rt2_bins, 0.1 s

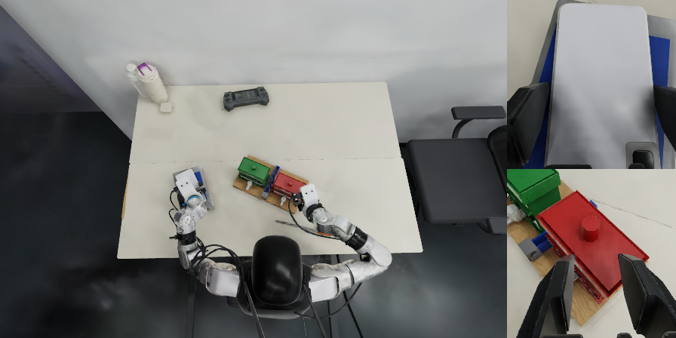R 300 -94 150, 72 35 -60, 44 -90 1, 31. L 319 310 95, 60 35 -72, 51 -86 0, 72. Camera 36 51 1104, 34 2 -94, 3 -100 -1

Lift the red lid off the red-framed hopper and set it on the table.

0 130 130 129 129 127 125 154 128 128 128 128 128 128 156
